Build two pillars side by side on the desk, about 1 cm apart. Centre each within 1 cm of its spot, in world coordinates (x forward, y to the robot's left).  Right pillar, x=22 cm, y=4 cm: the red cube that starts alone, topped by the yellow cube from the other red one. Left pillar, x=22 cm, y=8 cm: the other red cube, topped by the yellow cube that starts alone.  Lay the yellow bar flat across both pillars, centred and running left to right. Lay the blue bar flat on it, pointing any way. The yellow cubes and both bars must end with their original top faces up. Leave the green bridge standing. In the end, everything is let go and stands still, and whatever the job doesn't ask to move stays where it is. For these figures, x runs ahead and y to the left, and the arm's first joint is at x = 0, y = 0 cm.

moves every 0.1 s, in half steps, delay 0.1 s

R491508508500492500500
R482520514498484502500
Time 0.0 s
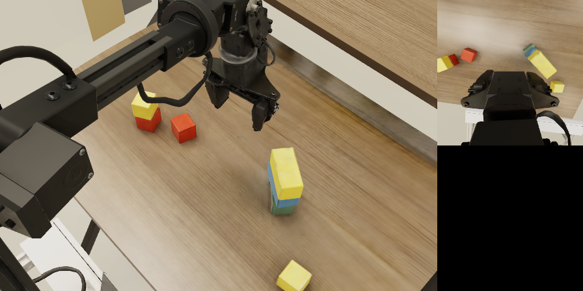C554 R509609341507600506421501561051

R467534529496460503500
R457550540492438502500
R449558541491428504500
R447556542491424504500
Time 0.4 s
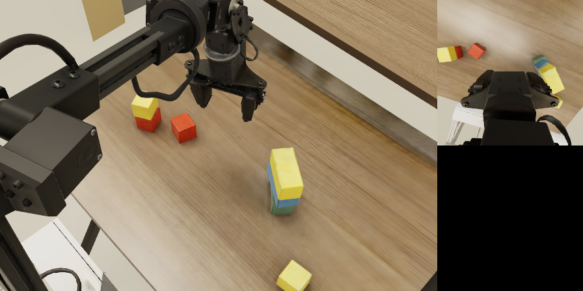C554 R503614348506600507406503533051

R449556541493424504500
R449556541493422506500
R453552538493434506500
R457548538495446505500
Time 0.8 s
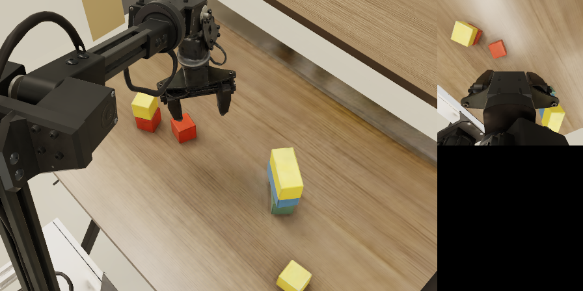C554 R495625355503600502402503478051

R465536530497464505500
R474526522499480504500
R486516513501490504500
R493508506
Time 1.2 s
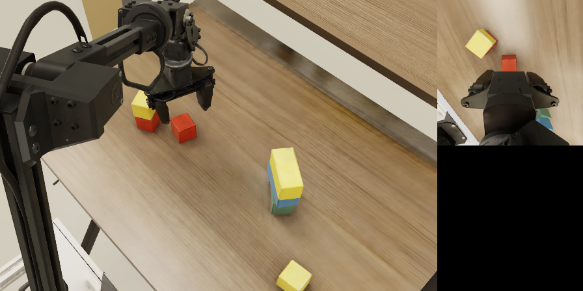C554 R489630360501600500410501457051

R496506503
R496506503
R496504503
R496504501
hold
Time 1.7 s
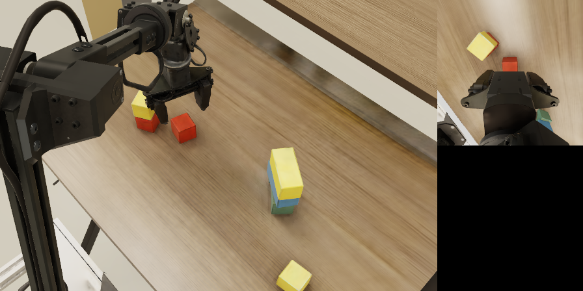C554 R489631360500600501410501456051

hold
hold
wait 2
R501514494498500500500
R502528489
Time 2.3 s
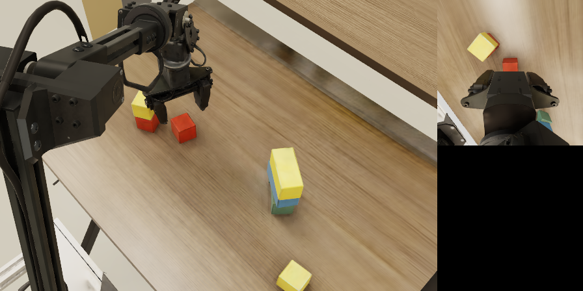C554 R489631361500600501410501456051

R502540489496500501500
R501548485494500501500
R502542489
R501532494
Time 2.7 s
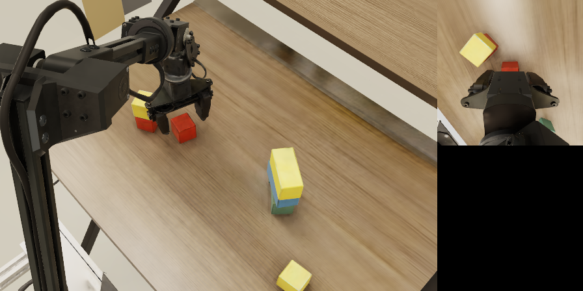C554 R489638360500600501411501455051

R504520497
R504516497
R502510498498502500460
R502504498498502500460
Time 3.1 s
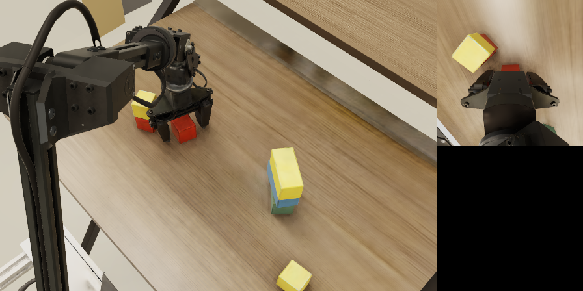C554 R489642360500600500411500455044

R502500498498502500473
R501500496500502500482
R501500496500502500482
R502500498500502500482
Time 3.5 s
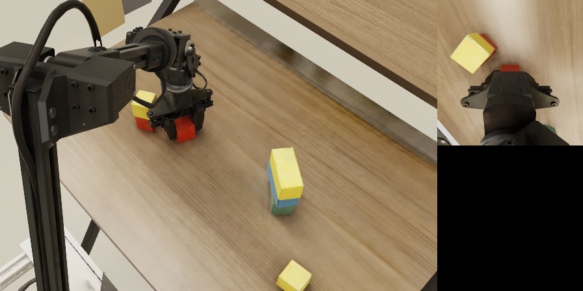C554 R489642360500600500411500455029

R505488505
R506476511
R504464507
R502454502
R501462494
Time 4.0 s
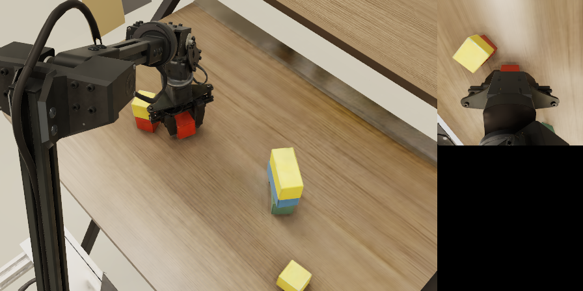C554 R489640361499600498411498455029

R499466494
R501478496
R502488498
R502494498
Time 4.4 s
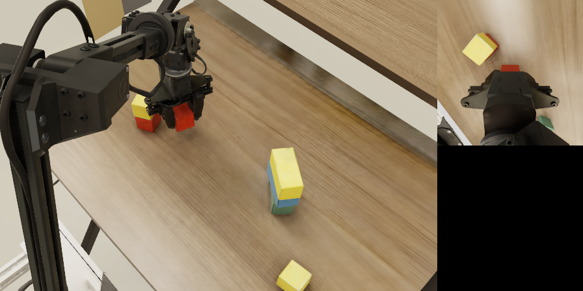C554 R488635361499600500411499455029

R501494496
R501494496
R502494500
hold
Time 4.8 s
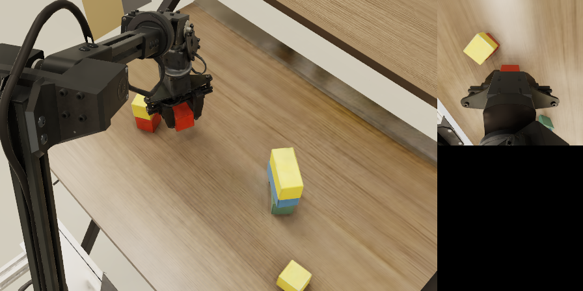C554 R488635360499600500411499455029

hold
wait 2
R504500479500496500490
R508502460500494500490
R517502423500488500490
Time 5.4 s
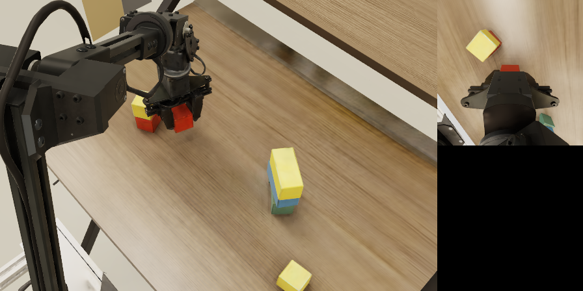C554 R488634358499600498412498453029

R529502396502482500490
R534500378502480500490
R535502376504478499490
R532508391504484499490
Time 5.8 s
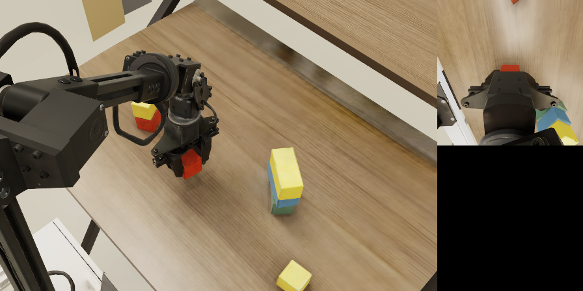C554 R492635336498600497421496438029

R529516404502492500490
R521526443502496500490
R513532473
R506530491
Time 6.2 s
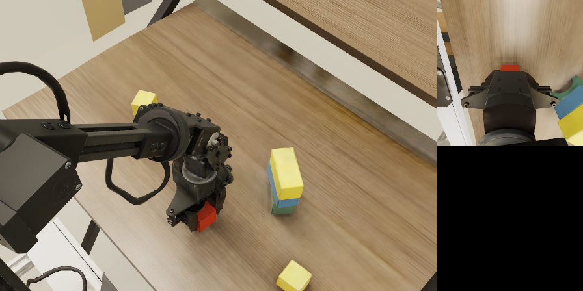C554 R497638321498600498427498432029

R501524494
R501516496500500500522
R501510496500500500522
R502508498498500500516
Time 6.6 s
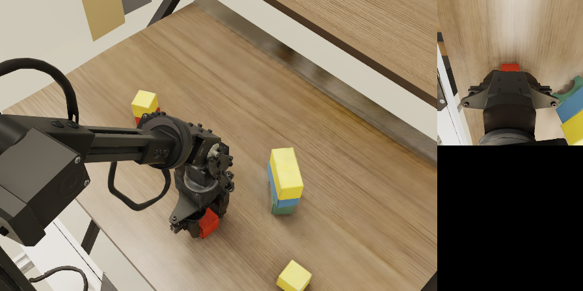C554 R497641320499600499427499432041

R502506498
R502506498
R502504500
R502504500
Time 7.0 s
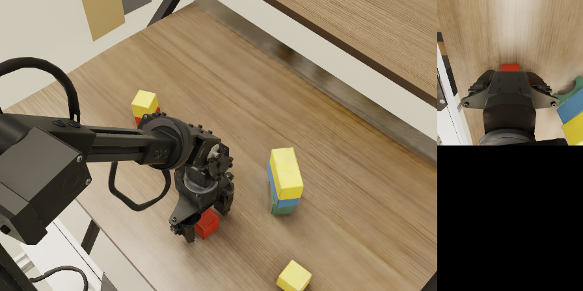C554 R497641320499600499427499432049

hold
hold
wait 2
R506482509
R512462516
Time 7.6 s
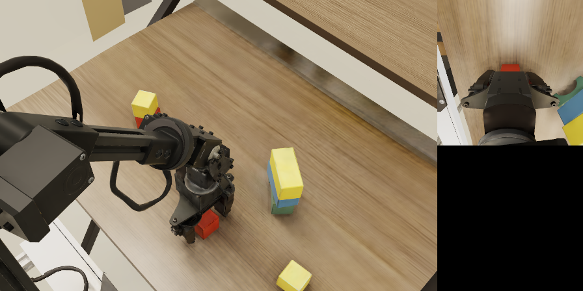C554 R497642320499600499427498432049

R503438522502496500500
R493424524502490500500
R471430557504478497500
R451446588505470497500
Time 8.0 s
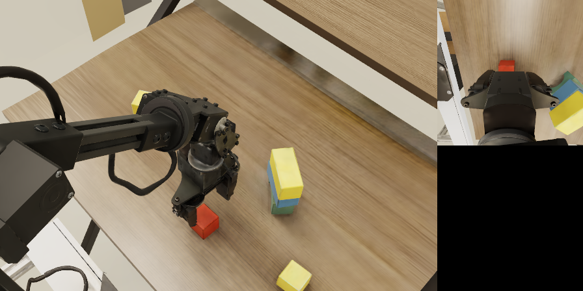C554 R497632324497600497428496430049

R436468603504460497500
R432484606500458498500
R430498607496458501500
R432504606496458499500
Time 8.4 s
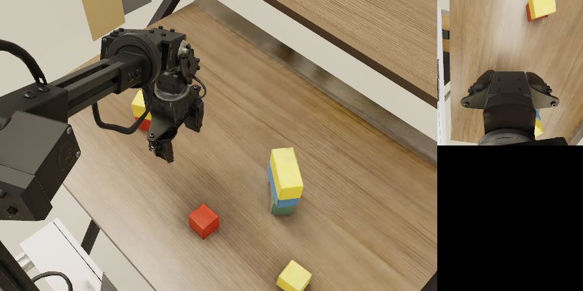C554 R488624344500600502447502415049

R437504597496464499500
R442506584496472499500
R457504560498480500500
R469500539498486500500
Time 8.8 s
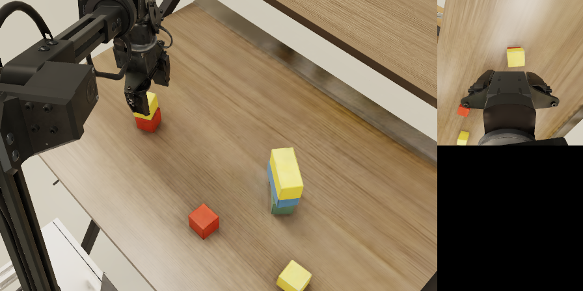C554 R477625363500600502464502407049

R483500516496492499500
R489498504
R491500498
R492498500
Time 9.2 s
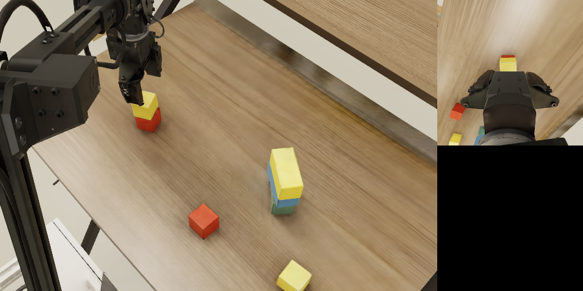C554 R475625367500600501467501406049

R494498499
R493496497
R496498499
hold
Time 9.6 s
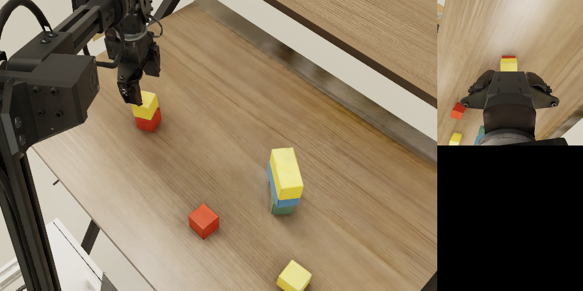C554 R475625367500600500468500405049

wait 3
R497514496
R494526493500500502500
R495540495
R495550495
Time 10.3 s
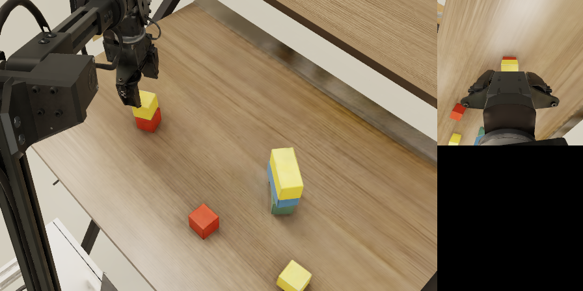C554 R474627366500600501469501405049

R497542496
R497534496
R498522502
R498516502
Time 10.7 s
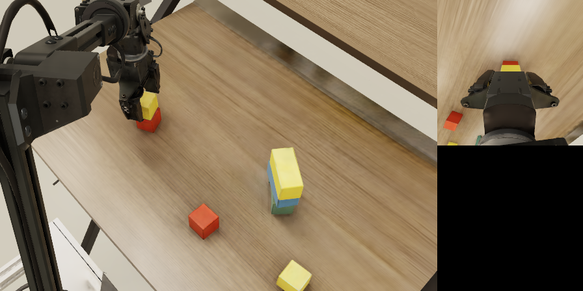C554 R474634366500600500469500405049

R500510500498500502461
R498506500500500502461
R498504500500500502474
R500502502502502502480
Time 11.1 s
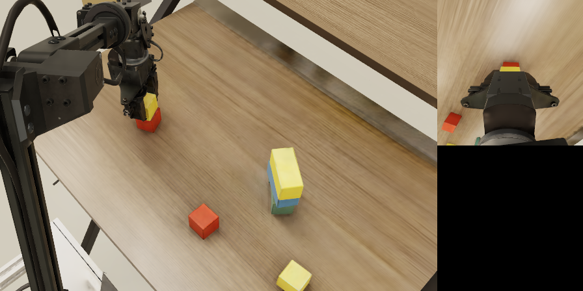C554 R474635366500600499470499405031

R500504502502502502480
R498502500500502502480
R500490508
R501478514
R502464510
R502456502
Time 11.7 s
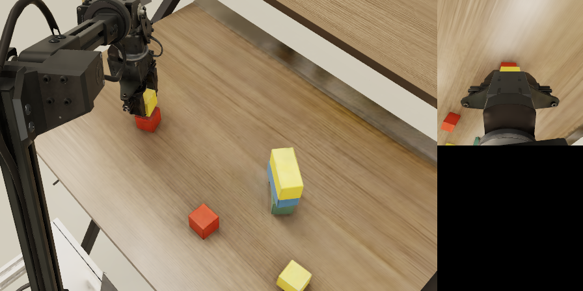C554 R474634367500600499470499405031

R501462496
R501468494
R501474496
R502484498
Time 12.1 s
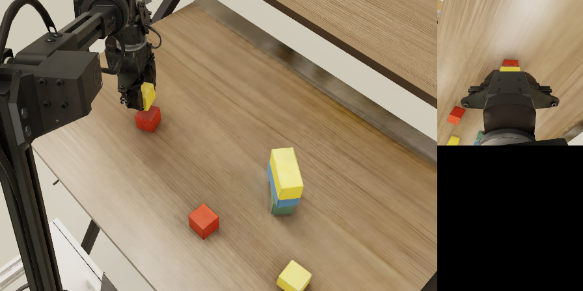C554 R474630367499600497470497405031

R502492500
R502492498
R502492498
R502492498
R502494500
R502496500
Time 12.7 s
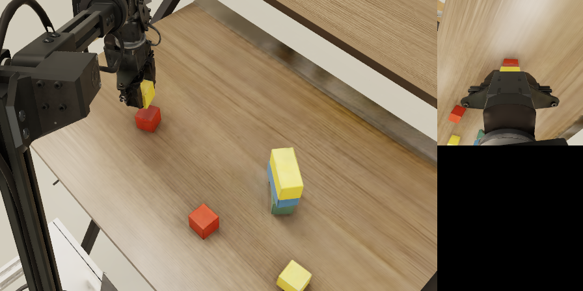C554 R474628366499600498470498405031

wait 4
R508500482500502500490
R517500466500506500490
R535502431500520500490
R552502407502530500490
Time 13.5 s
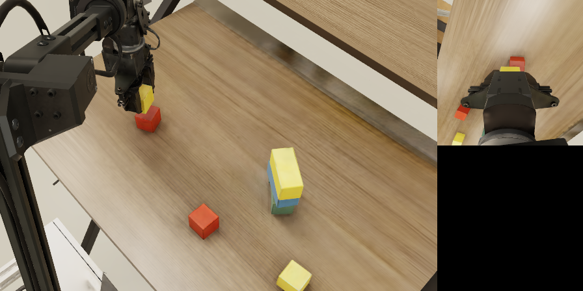C554 R474628361499600496469496405031

R563500393502538498490
R565498392504544497490
R565502390504544497490
R565506390502546498490
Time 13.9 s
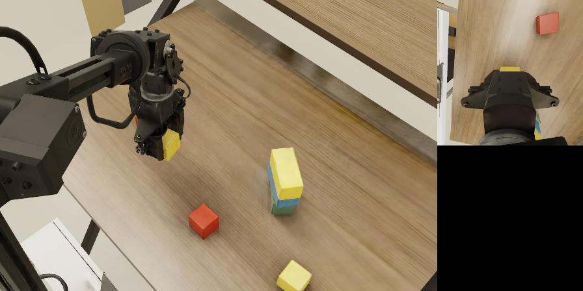C554 R485628340498600496447496415031

R557512402502538500490
R550518416502530500490
R534526446502518498490
R519532474502510498490
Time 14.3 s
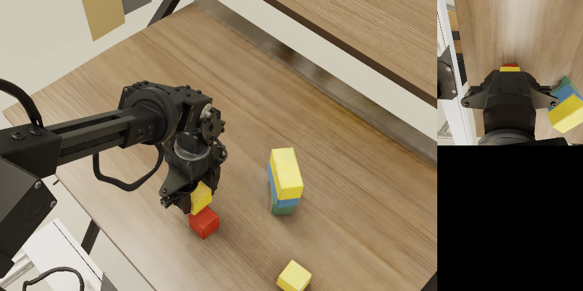C554 R495631322498600497429496430031

R508528490
R503524493
R502516498498500500520
R501512496498500500520
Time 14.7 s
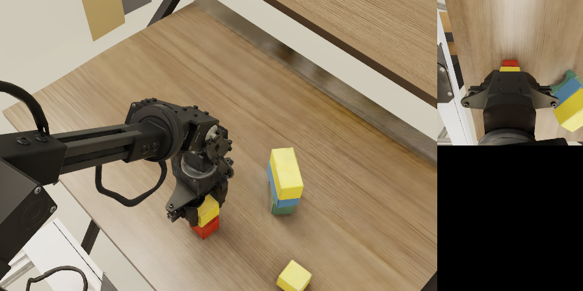C554 R497634321500600500427499432033

R502508498500500500515
R502506498
R502506498
R502508498
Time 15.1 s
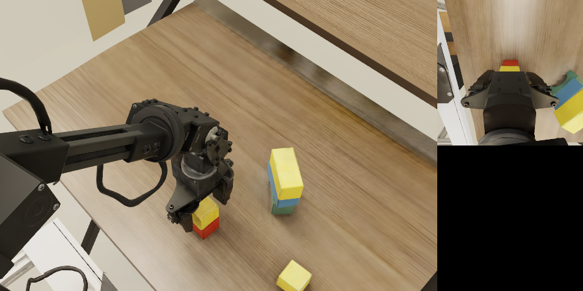C554 R497634321499600499427499432050

R502506498
R502504498
hold
hold
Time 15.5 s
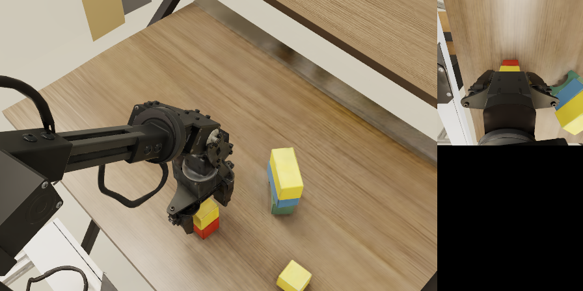C554 R497635320499600499427499432050

hold
R506480507
R512460516
R503434522500494500500
R493414526502490500500
R473434555504484497500
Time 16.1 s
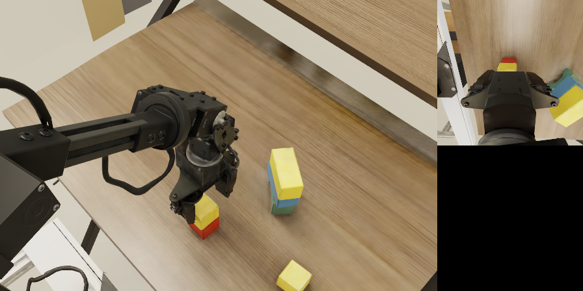C554 R498628322497600496427495432050

R454462585505476497500
R437498601502468500500
R432522606500464500500
R431538609498464500500
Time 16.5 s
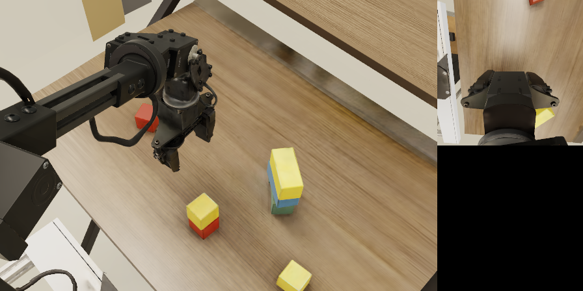C554 R490622338499600500439500421050

R433544610498464500500
R439544601498472500500
R444540592500476500500
R457526566500484500500
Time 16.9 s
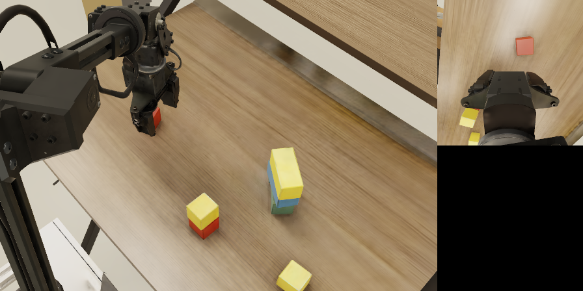C554 R480629358499600499456499410050

R469516545500490500500
R483506524
R488500511
R491498504
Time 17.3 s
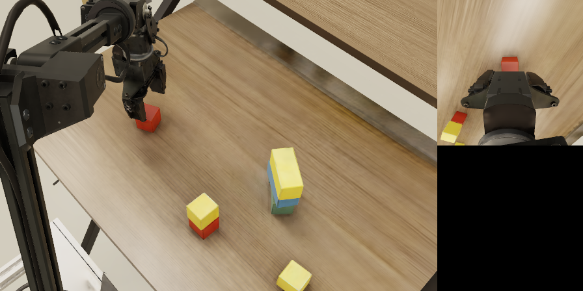C554 R476633366500600499462499408050

R493496504
R493496504
R491496504
R495496503
R496498501
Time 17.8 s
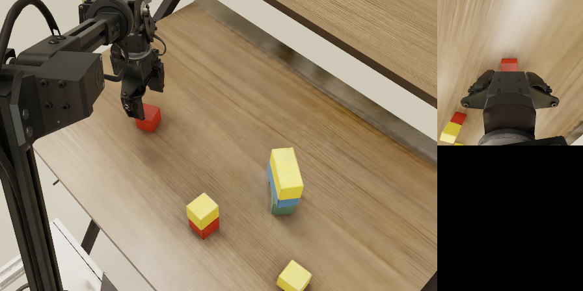C554 R475632366500600500463500407050

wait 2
R499512496
R497524495
R496536493
R498546492
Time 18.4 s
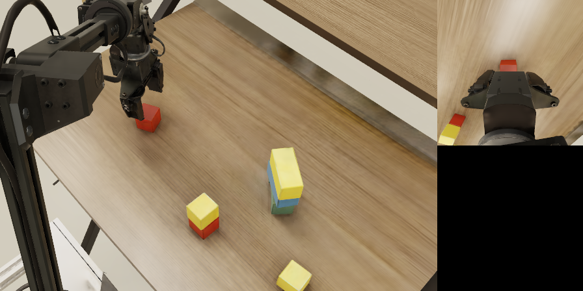C554 R475634367500600501463501407050

R499544494
R499534496
R499524496
R498516498
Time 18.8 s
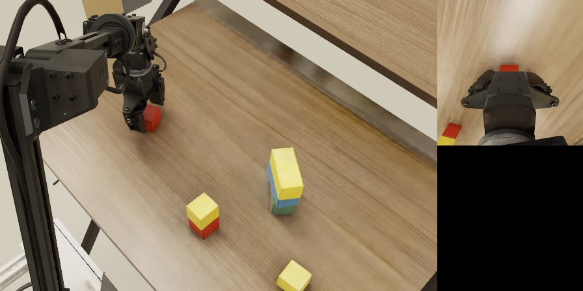C554 R475641366500600500463500407050

R500510498498498500460
R500506498500498500460
R500504498500498500474
R500502500500500500481
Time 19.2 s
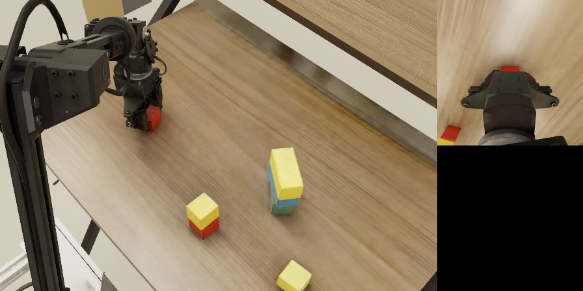C554 R475642366500600500463500407030

R500502500500500500481
R500504498500498500481
R499490506
R501476514
R500464508
R500456502
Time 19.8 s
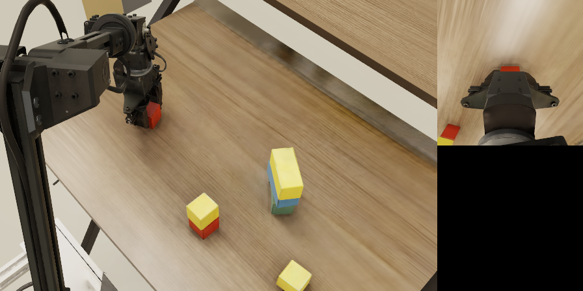C554 R475641367500600499463499407030

R501462496
R499464496
R500474498
R500484498
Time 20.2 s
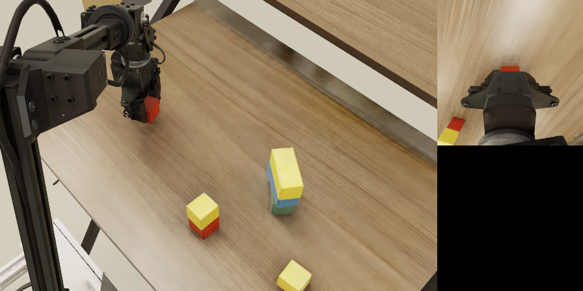C554 R475636366500600498463498407030

R500492498
R500490498
R500490498
R500492498
R500494500
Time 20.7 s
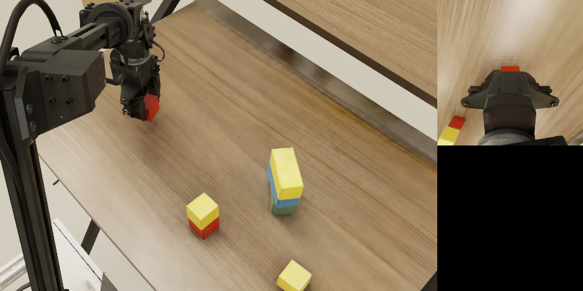C554 R474635366500600499463498407030

R500496500
hold
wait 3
R508500480500504500490
R517502462500508500490
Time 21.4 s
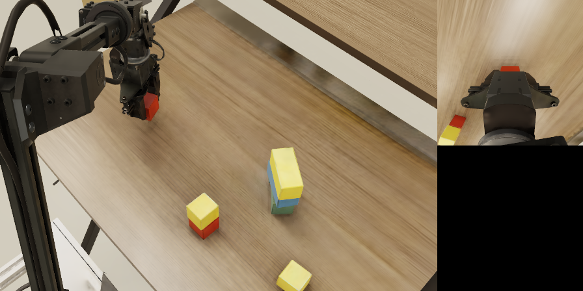C554 R474635366500600498463498407030

R533502426500522500490
R547500400502536500490
R560500385502546500490
R560500385504548499490
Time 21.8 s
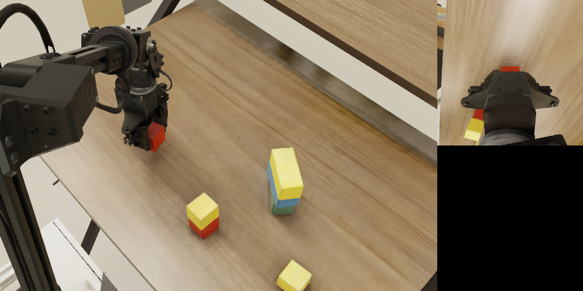C554 R479635349499600496450496413030

R554508397502542500490
R550514408502536500490
R535524442504524497490
R520532469502514500490
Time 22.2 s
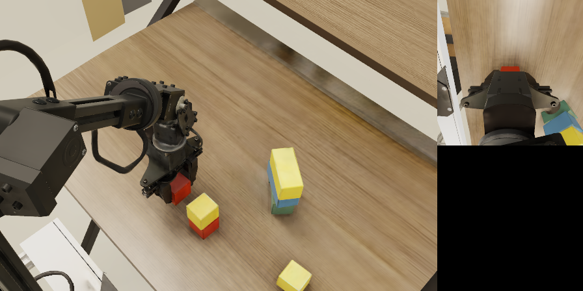C554 R488638330498600496431496428030

R510528490502506500490
R507524494
R503518495498504500521
R504512497498504500521
